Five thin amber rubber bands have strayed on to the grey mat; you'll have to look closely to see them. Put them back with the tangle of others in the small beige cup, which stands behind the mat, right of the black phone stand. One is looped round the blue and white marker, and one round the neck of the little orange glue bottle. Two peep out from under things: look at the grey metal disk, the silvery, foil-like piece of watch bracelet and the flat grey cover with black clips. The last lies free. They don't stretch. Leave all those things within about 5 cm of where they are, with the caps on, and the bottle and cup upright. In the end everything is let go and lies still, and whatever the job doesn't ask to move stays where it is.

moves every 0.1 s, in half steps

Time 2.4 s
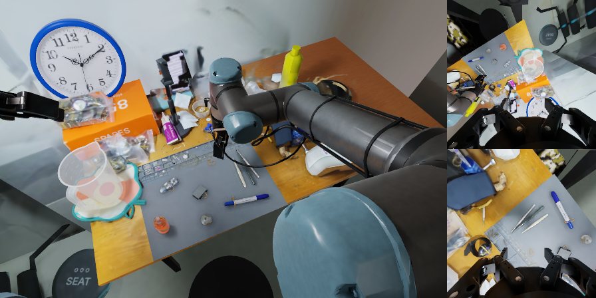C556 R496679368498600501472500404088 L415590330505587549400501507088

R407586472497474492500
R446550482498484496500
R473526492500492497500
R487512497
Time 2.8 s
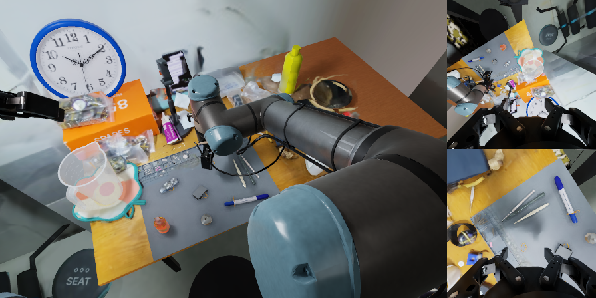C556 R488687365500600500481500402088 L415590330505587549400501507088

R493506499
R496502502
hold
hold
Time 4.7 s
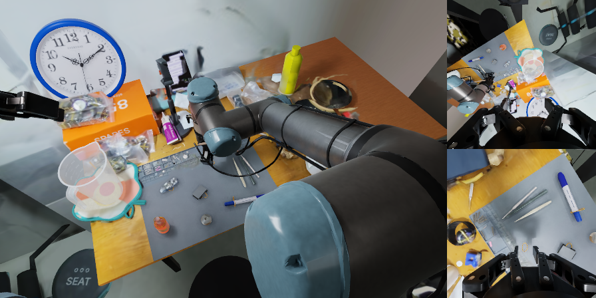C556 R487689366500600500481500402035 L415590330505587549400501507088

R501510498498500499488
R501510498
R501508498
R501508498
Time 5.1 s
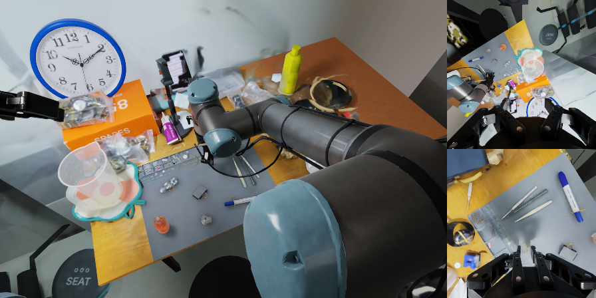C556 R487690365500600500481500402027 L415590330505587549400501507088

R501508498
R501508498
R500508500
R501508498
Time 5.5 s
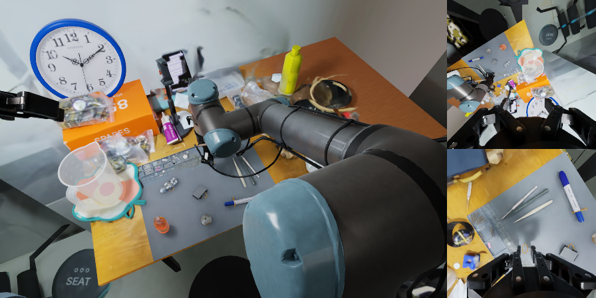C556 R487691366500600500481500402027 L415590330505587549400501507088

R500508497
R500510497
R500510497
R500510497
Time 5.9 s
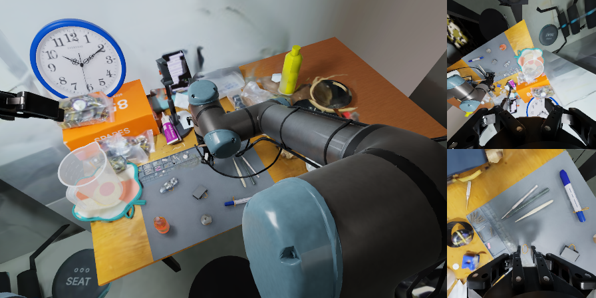C556 R487692366500600500481500402027 L415590330505587549400501507088

R500510497
R500510497
R500510497
R500510497
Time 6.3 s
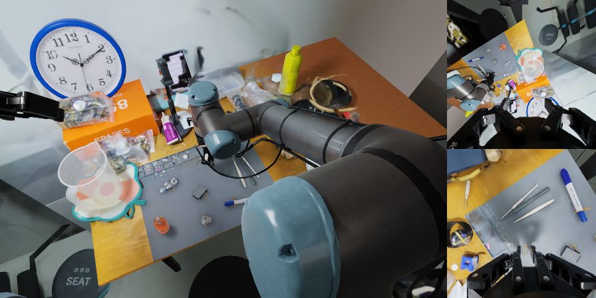C556 R487692366500600500481500402027 L415590330505587549400501507088

R500510497
R500510497
R501510496
R501510496
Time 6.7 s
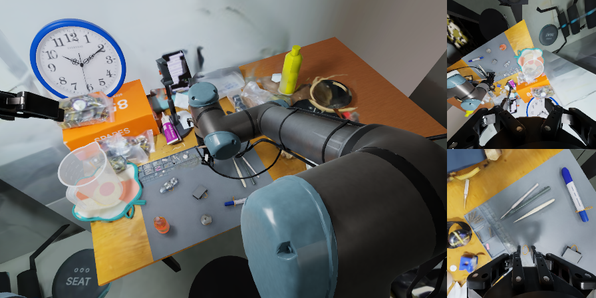C556 R487693366500600500481500402027 L415590330505587549400501507088

R501510496
R500512497
R500512497
R500512497
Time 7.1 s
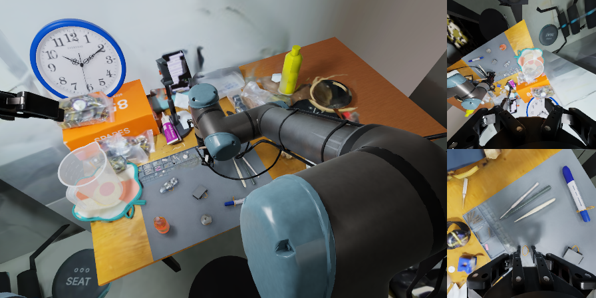C556 R487694366500600500481500402027 L415590330505587549400501507088

R500510497
R500510497
R500510497
R500510497
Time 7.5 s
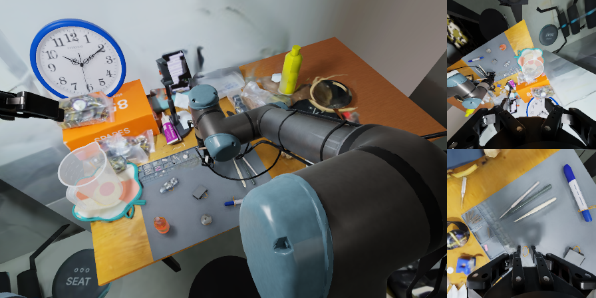C556 R487695366500600500481500402027 L415590330505587549400501507088

R500510497
R500500500
hold
R501498498
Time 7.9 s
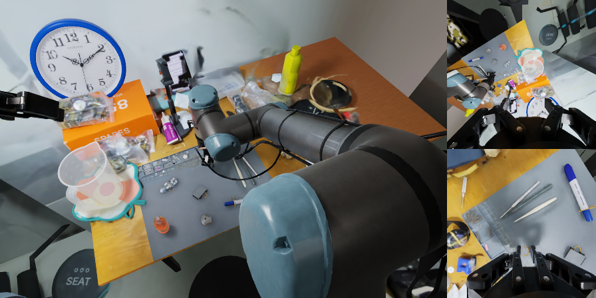C556 R487695366500600500481500402027 L415590330505587549400501507088

R501496498
hold
R500498500
R500498497
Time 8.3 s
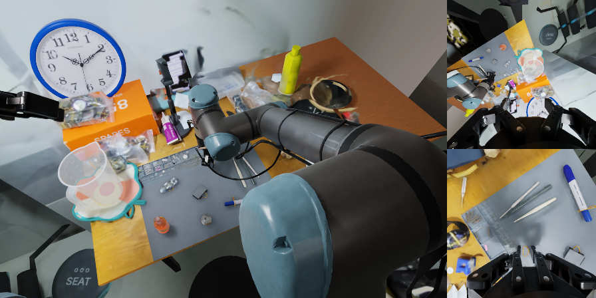C556 R487695366500600499481500402027 L415590330505587549400501507088

R501498496
R501500496
R501500496
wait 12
R500500500500500500478
R500500500500500500478
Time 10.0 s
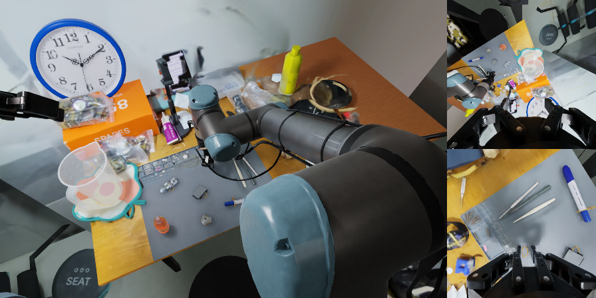C556 R487695365500600499481500402027 L415590330505587549400501507088

R500500500500500500478
hold
R500500500500500500489
R500500500500500500490
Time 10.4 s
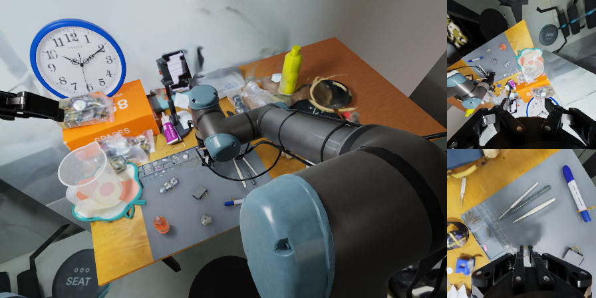C556 R487695365500600500481500402015 L415590330505587549400501507088

R500500500500500500490
R500500500500500500490
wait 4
R499480502
R500460503
R495434524
R492416546
R490414557
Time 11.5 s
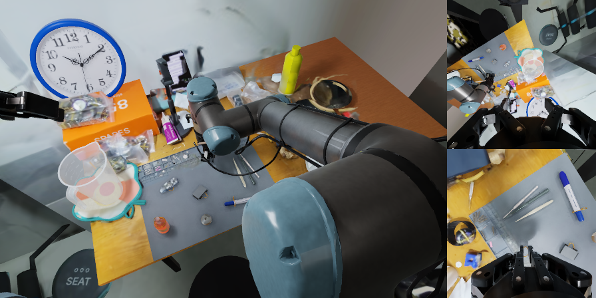C556 R487689367500600499481499402015 L415590330505587549400501507088

R491420562
R493440547
R496464531
R498482517
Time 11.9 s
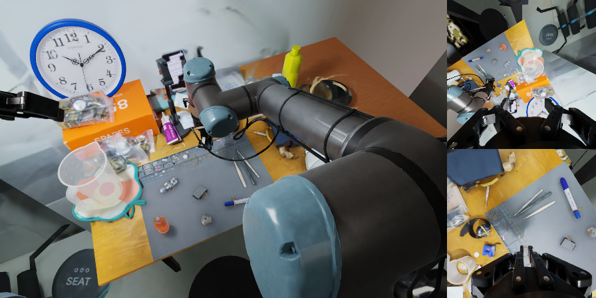C556 R485680373500600500481500402015 L415590330505587549400501507088

R501492508
R502498504
hold
hold
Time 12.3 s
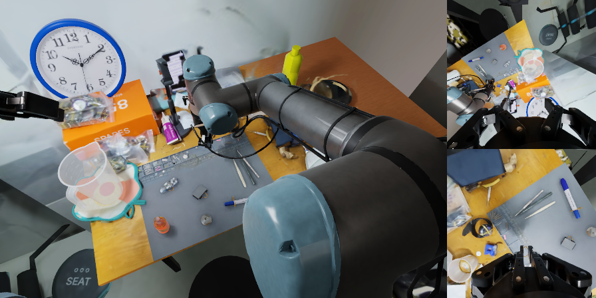C556 R486680374500600500481500402015 L415590330505587549400501507088

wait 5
R492500525502506504490
R476502585507520514490
R456504666515538526490
R444506740520556538490
R453506709516548533490
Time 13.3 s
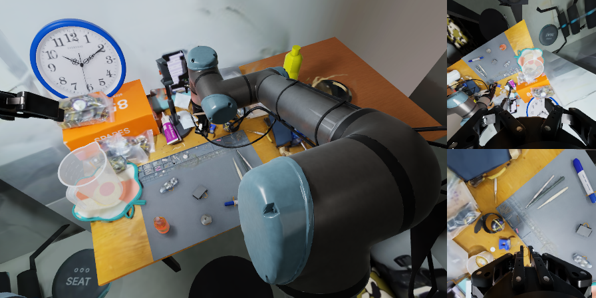C556 R481680390492600505468502405015 L415590330505587549400501507088

R457506731517554539490
R467508721514552539490
R476506692512546535490
R484504640509532526490
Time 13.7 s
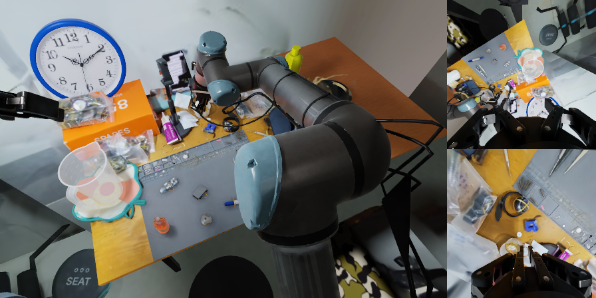C556 R477681417479597514449501414015 L415590330505587549400501507088

R492502586505520515490
R495502546503510508490
R497500521502506504490
R498500511
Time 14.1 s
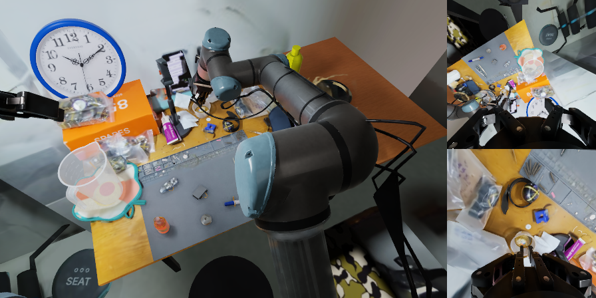C556 R476682424475595517443500418015 L415590330505587549400501507088

R499500504
hold
hold
hold
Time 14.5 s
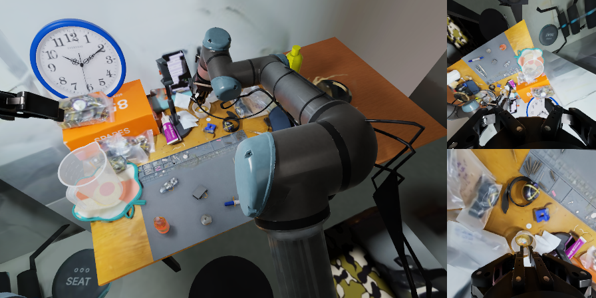C556 R476682425475595518443500418015 L415590330505587549400501507088

hold
R502512501
R503522503
R503528505
R505538504
R505542504
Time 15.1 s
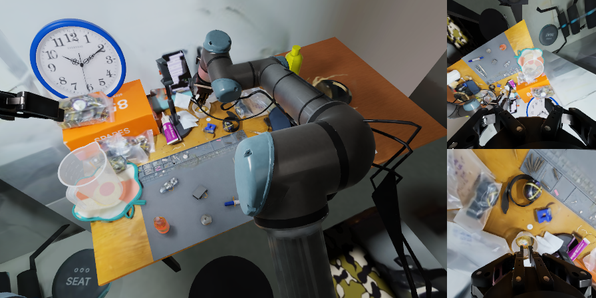C556 R476684426475595518443500418015 L415590330505587549400501507088

R503540503
R502532501500498500514
R502522501500498500506
R500514500500500500506
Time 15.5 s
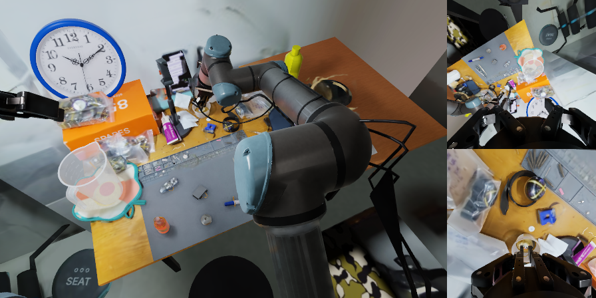C556 R476688426474595518443500418017 L415590330505587549400501507088

R501508498500500500506
R501504498
R501504498
hold
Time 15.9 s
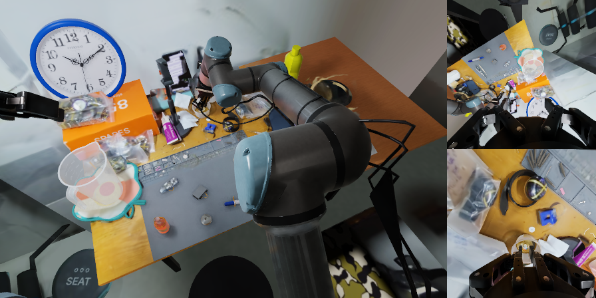C556 R477689426474595518443500418021 L415590330505587549400501507088

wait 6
R500470500
R498442499
R492408472500500500517
R485374447500500500517
R482374429500500500529
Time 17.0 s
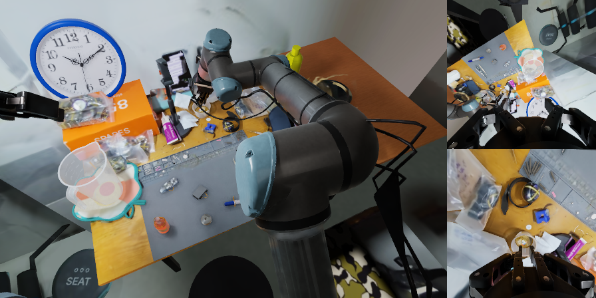C556 R476680423475595517443500418026 L415590330505587549400501507088

R479382418500500500529
R484414436500500500519
R490442457500500500512
R493466475
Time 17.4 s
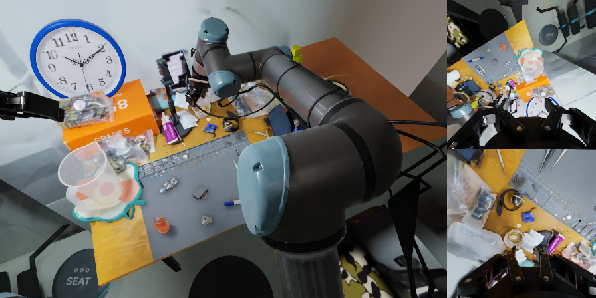C556 R474670415475595517443499418050 L415590330505587549400501507088

R496480486
R498488493
R498490496
R498492499
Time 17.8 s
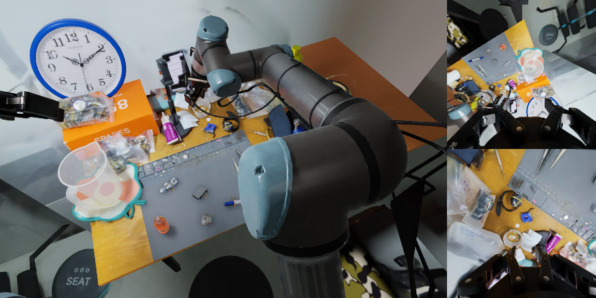C556 R474668414475595517443499418050 L415590330505587549400501507088

R498496499
hold
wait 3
R486502480
R449500418493502496500
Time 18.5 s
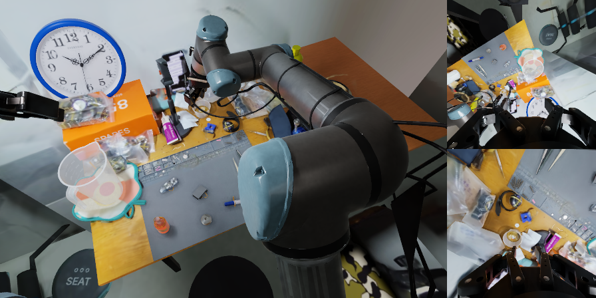C556 R473668413475595517443499418050 L415590330505587549400501507088

R403500328485506492500
R364500221478510486500
R384502253481510486500
R416502310485506490500
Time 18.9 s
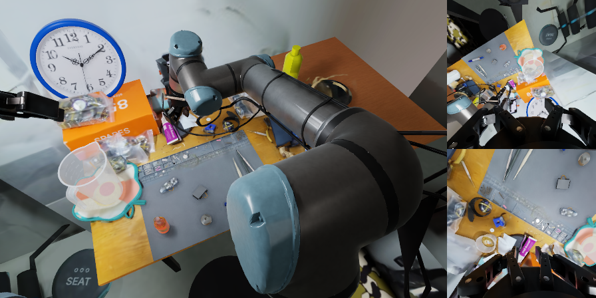C556 R460668389479597511440496420050 L415590330505587549400501507088

R420506257485508484500
R423510183482510479500
R437508222485510481500
R459506286489508485500
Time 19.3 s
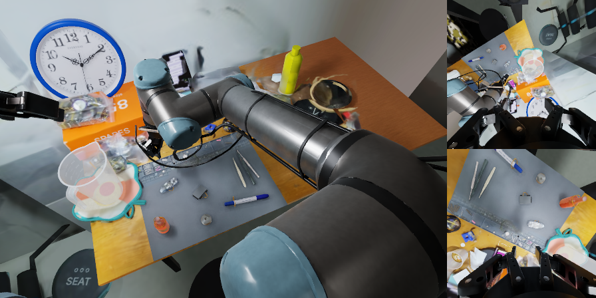C556 R451668361485599506437495422050 L415590330505587549400501507088

R475510255489508482500
R493514220490510478500
R497512264492508482500
R512514261493508481500
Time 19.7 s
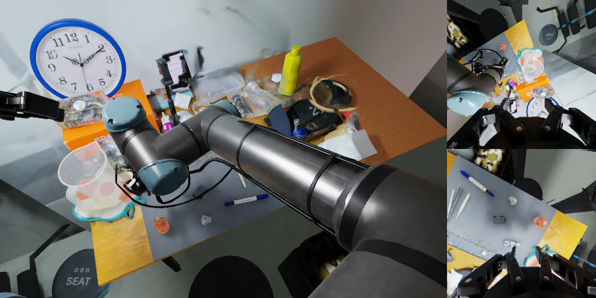C556 R448670328494600501434497425050 L415590330505587549400501507088

R519512312496506483500
R516510366498504487500
R513506416498502493500
R508504454
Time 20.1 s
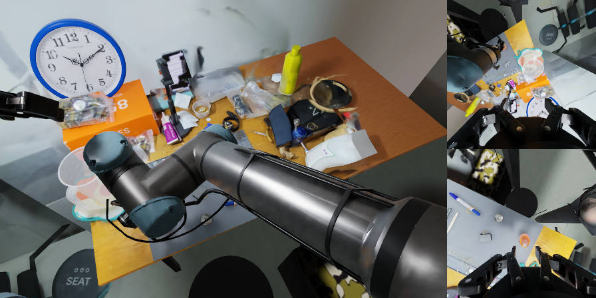C556 R450671310500600500432500426050 L415590330505587549400501507088

R504502477
R502502489
R501502496
hold
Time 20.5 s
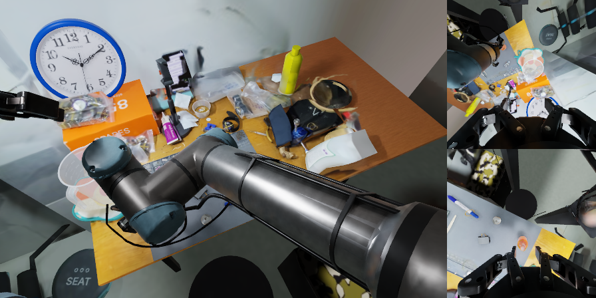C556 R451671308500600500432500426050 L415590330505587549400501507088

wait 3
R502510504
R503522505
R508534507
R509538505
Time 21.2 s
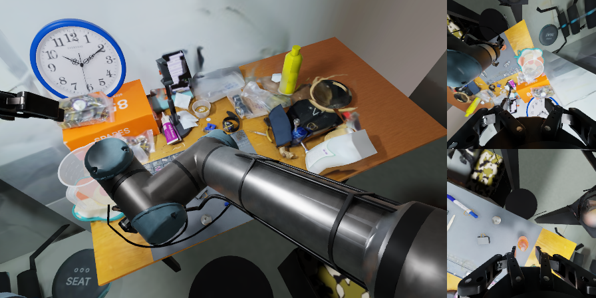C556 R451672308500600500432500426050 L415590330505587549400501507088

R507544504500500500495
R506546502501500498495
R503550503501500498495
R502546501
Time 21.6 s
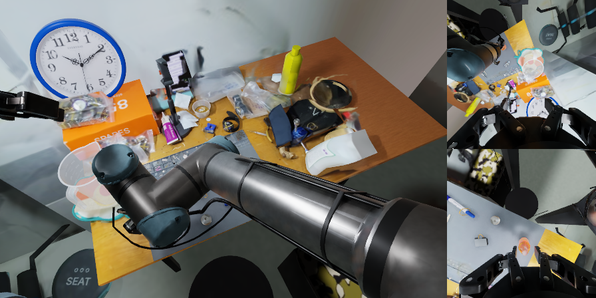C556 R451678309500600500432500426046 L415590330505587549400501507088

R502534501
R501524498
R501514498
R501508498
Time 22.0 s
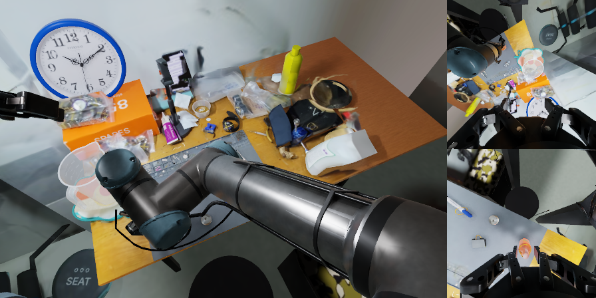C556 R451681309500600500432500426045 L415590330505587549400501507088

R501506498498500499474
R500504500498500499474
R500504500498500499474
hold
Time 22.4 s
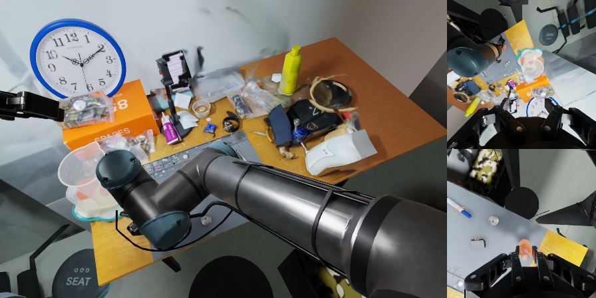C556 R452681308500600500432500426030 L415590330505587549400501507088

R499500502500500500485
R499498502500500500493
R500498500500500500493
R500498500500500500493
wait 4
R500472500
R500444500
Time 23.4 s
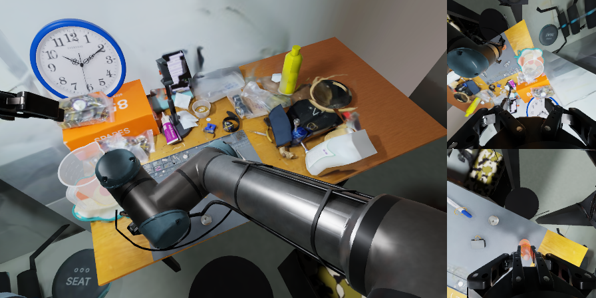C556 R452681308501600500432500426027 L415590330505587549400501507088

R522408508
R545382515
R561380521
R572386523
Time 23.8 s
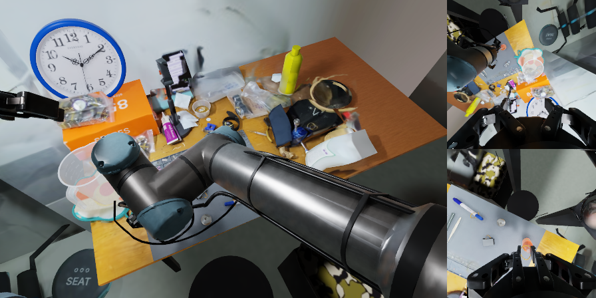C556 R456669310501600500432500427027 L415590330505587549400501507088

R556416517
R539446513
R522470508
R512484505
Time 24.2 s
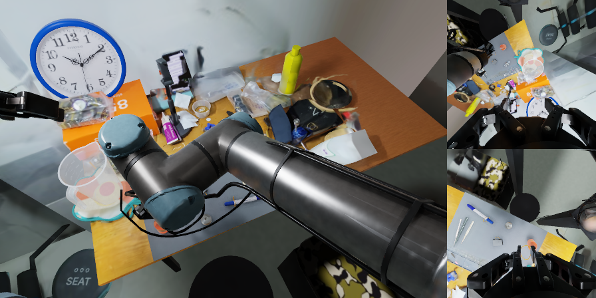C556 R461661311501600500432500427027 L415590330505587549400501507088

R505492504
R503494503
hold
hold
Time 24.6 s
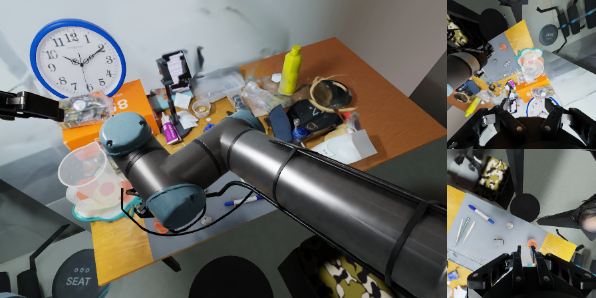C556 R462660312501600500432500426027 L415590330505587549400501507088

hold
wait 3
R494502516500500503490
R482504566500498506490
R468510642502496513490
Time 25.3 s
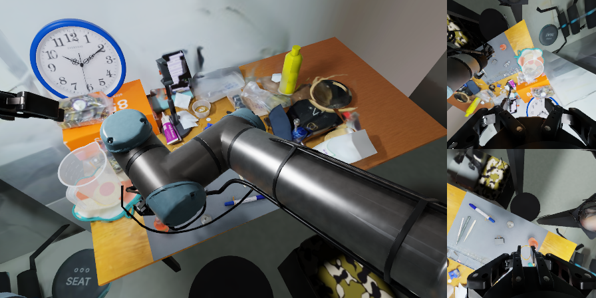C556 R461660315499600500432500426027 L415590330505587549400501507088

R460520731505492518490
R467518705505494515490
R475530768507492519490
R488526705507494514490
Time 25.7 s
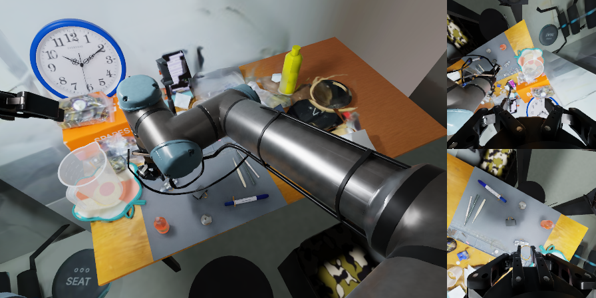C556 R457662341492600502435497424027 L415590330505587549400501507088

R504542769508490518490
R508536709508492512490
R531552771512490516490
R530544709509492514490
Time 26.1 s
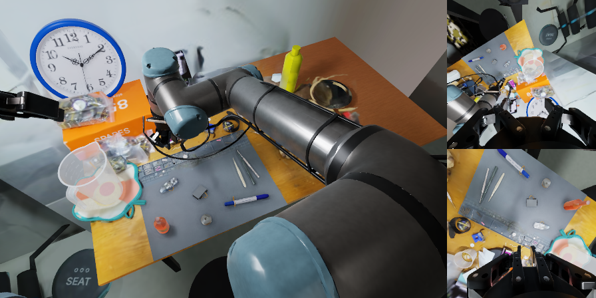C556 R457666370486599506438496422027 L415590330505587549400501507088

R556562761515490516490
R547550698511492512490
R573566736515490513490
R593576746518490513490
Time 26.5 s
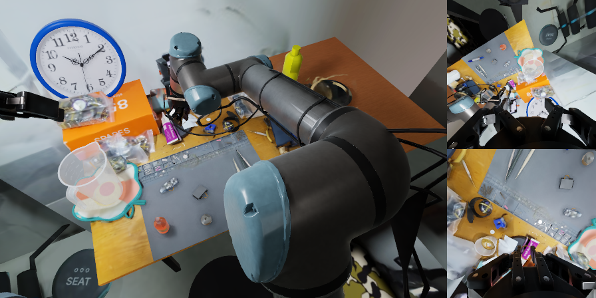C556 R463672397480597510441496419027 L415590330505587549400501507088

R580564697515492510490
R586564684515492510490
R572552640512494508490
R552538596507496504490
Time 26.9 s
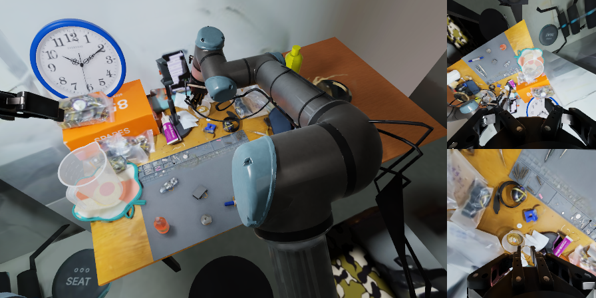C556 R473679420475596516444499417027 L415590330505587549400501507088

R532526560
R518516531
R508510515
R505508507
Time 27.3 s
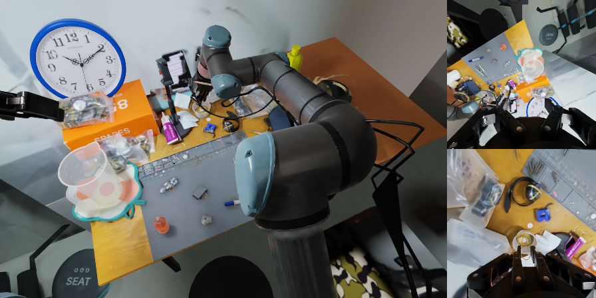C556 R476681426475595517444500417027 L415590330505587549400501507088

R503506503
R502506501
R501504498
hold
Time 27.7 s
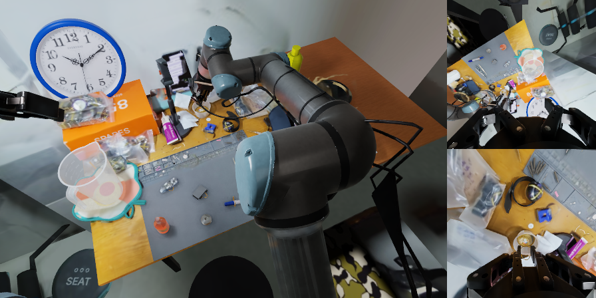C556 R477682426475595517444500417027 L415590330505587549400501507088

hold
hold
R500512494
R498524493
R499532492
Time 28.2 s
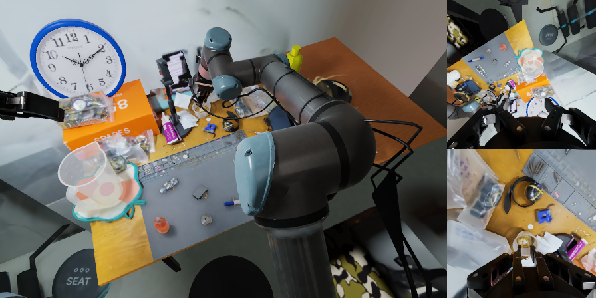C556 R477683426475595517444500417027 L415590330505587549400501507088

R499530492
R500526494500500500514
R498516496500500500506
R498510499500500500506
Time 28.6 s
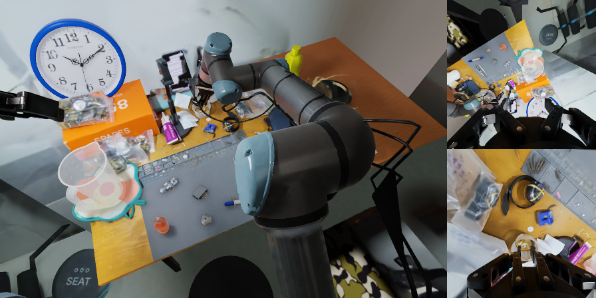C556 R477686425475595517444500417028 L415590330505587549400501507088

R498504499500500500506
hold
hold
hold
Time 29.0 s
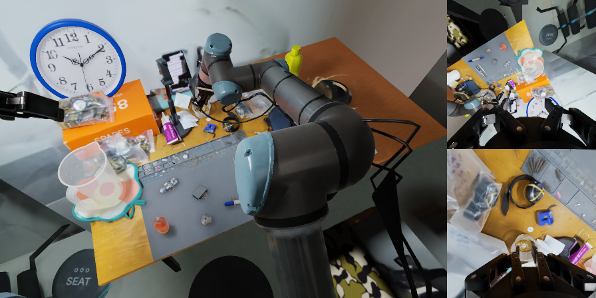C556 R477686425475595517444500417033 L415590330505587549400501507088

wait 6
R500474497
R498450493
R493426475500500500523
R486406458502500501523
R479400442502500501540
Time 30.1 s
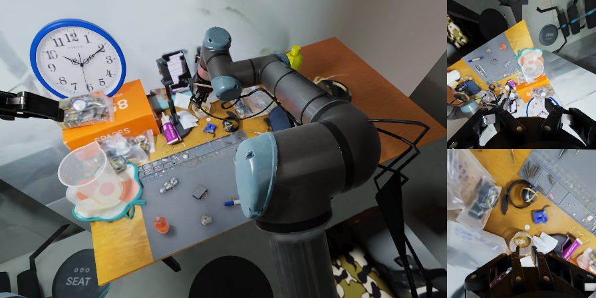C556 R476681423475595517444500417033 L415590330505587549400501507088

R477402429502500501540
R477410432502500501540
R479418436500500500532
R485440453500500500522
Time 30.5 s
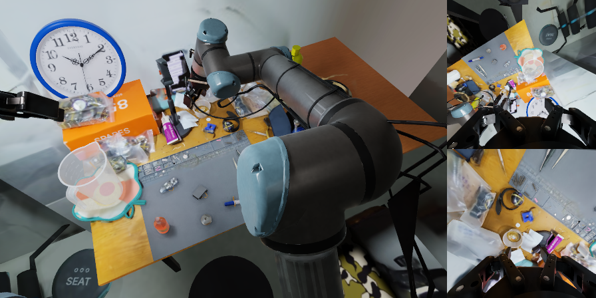C556 R473670415474595517444500417073 L415590330505587549400501507088

R491460468500500500515
R495476482500500500508
R498486490
R498490496
